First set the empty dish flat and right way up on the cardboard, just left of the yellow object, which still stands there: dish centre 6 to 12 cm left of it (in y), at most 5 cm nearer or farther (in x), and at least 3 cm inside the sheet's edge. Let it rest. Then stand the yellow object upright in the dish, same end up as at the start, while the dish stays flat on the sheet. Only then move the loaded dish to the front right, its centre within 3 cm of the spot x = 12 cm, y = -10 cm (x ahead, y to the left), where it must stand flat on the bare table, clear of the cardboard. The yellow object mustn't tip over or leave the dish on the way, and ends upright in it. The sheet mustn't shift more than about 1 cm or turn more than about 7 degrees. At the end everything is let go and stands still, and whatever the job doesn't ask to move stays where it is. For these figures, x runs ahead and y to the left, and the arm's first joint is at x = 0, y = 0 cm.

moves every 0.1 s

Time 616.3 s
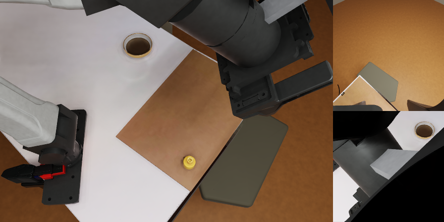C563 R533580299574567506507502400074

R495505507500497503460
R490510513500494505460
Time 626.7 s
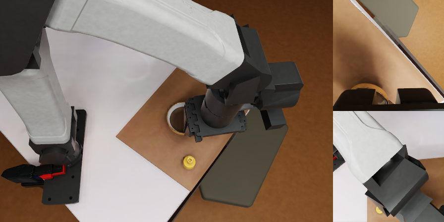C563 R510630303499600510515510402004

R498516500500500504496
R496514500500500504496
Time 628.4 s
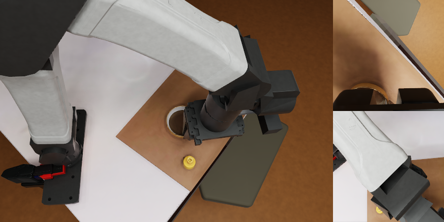C563 R510633303496599510515510402016

R500490499500500500518
R501481498
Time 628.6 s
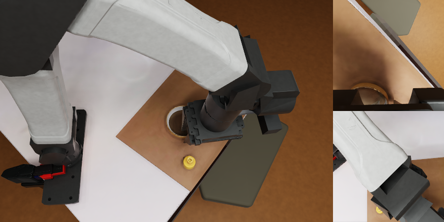C563 R509633303495599509515510402025

R503469497
R510458495500501496500
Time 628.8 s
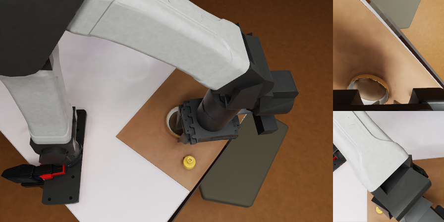C563 R506632303490599509515510402025

R515461480497508492500
R514467465493515491500
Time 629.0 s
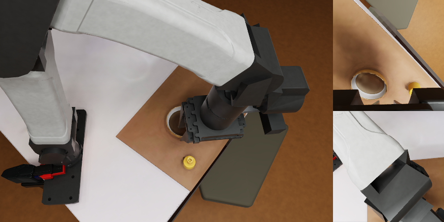C563 R508627301491599509513510401025

R509481459491518493500
R507492460489518494500
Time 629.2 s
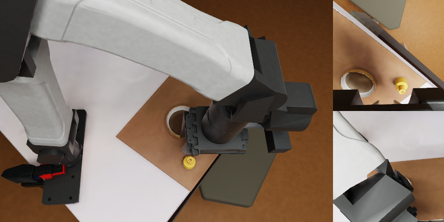C563 R508625294493600507501507400025

R507493474491513495500
R504492485494507496500
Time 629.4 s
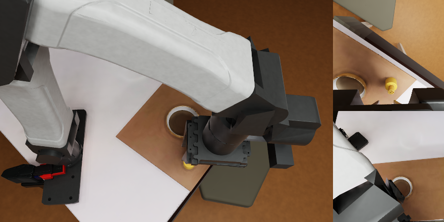C563 R508625290494600504495503400025

R503492492496504496500
R503492494497503496500
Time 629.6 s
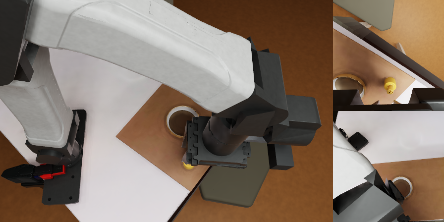C563 R508625290494600503495503400025

R503492494497503496500
R503492495497502496500
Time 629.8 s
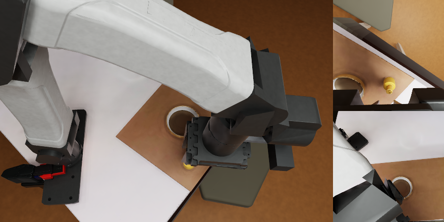C563 R509624290495600502494502400025

R503493496497502497500
R502496497
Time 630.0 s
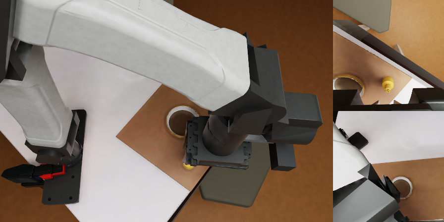C563 R509623289497600501493501400025

R501498498
R501498499
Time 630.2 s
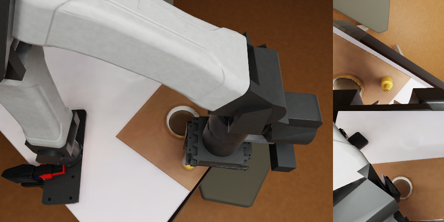C563 R509623289497600500492500400025

R501498500
hold
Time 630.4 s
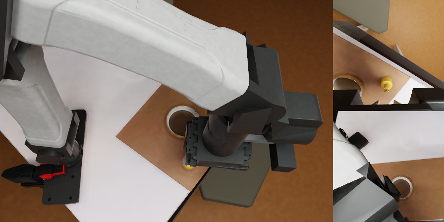C563 R509623289497600500492500400025

hold
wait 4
R504503500501499500521
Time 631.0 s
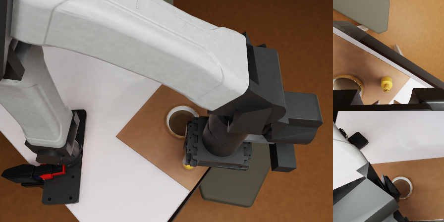C563 R509623289497600500492500400030

R507508499501499500521
R508516499501499500511
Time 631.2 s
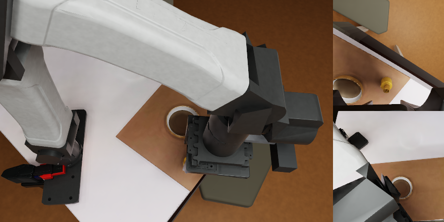C563 R510623289499600500492500400048

R509525499
R503530500501499503500
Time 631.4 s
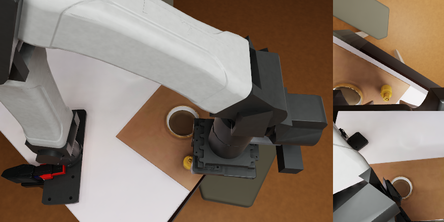C563 R513625288502600500492500400046

R495532501501499505500
R489527502501499507500
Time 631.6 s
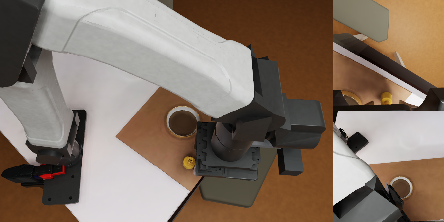C563 R514629288503600499492500400046

R488522502501499507500
R489517501501499506500
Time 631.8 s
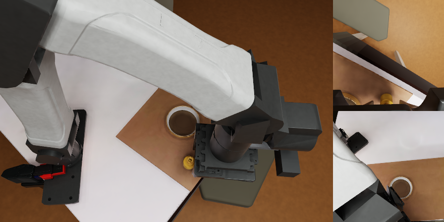C563 R514630288503600499492500400046

R490515501501499506500
R490514501501499506500
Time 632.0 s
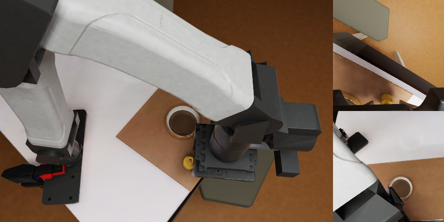C563 R514630288502600499492500400046

R490514501501499506500
R490514501501499505500
R490514501501499505500
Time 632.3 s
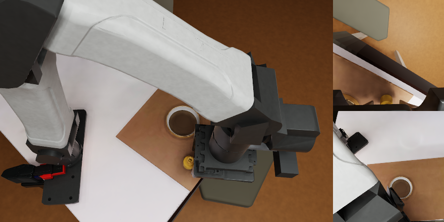C563 R514631288502600500492500400046

R491511501501499505500
R495506501501499503500
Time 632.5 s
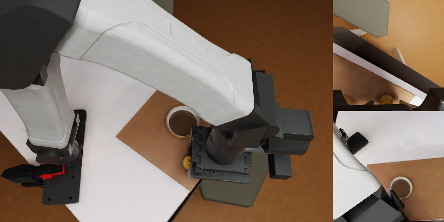C563 R512633288498600500492500400046

R499502501
hold
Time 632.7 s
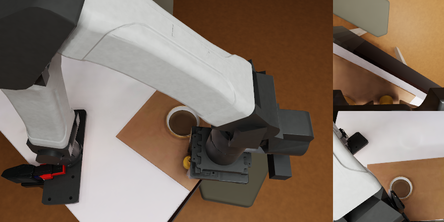C563 R512633288498600500492500400046

hold
R499501500500500500460
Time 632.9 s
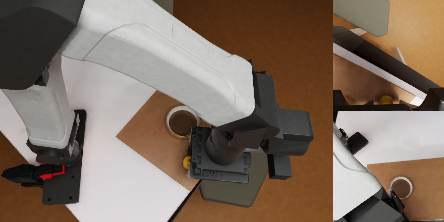C563 R512633288498600500492500400039

R499501500500500500460
R500500500500500500469
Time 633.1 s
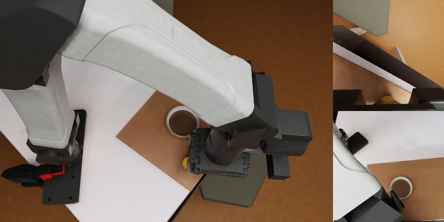C563 R511634288497600500492500400021

R501499500500500500480
R501499500500500500480
R501499500500500500480
R501492500
R501486500
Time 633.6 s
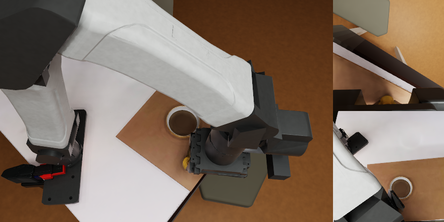C563 R511634288496600500492500400021

R503479500
R508473499500500497490
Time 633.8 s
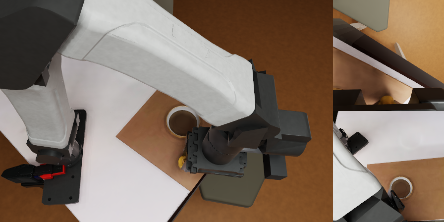C563 R509633288493600500492500400021

R510470511500493494490
R508469523500487493490
